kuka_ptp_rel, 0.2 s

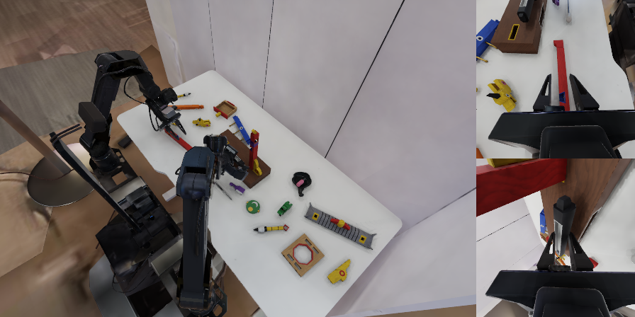R joints 44 130 -61 -25 -16 121, 390 -12 72, 69 27 -67, -70 -1 -72, 25. L joints 7 127 -47 10 -58 94, 299 230 55, 11 -83 -55, -99 -9 -6, 37. Camera 30 -471 900, 37 43 -82, 76 -65 0

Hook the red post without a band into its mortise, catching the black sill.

R: PTP_REL {A1 0.08, A2 0.13, A3 -0.59, A4 0.84, A5 -0.17, A6 0.07}
R: GRIP(0.0)
L: PTP_REL {A1 0.42, A2 1.29, A3 0.13, A4 -0.10, A5 -0.60, A6 0.21}
L: GRIP(37.8)
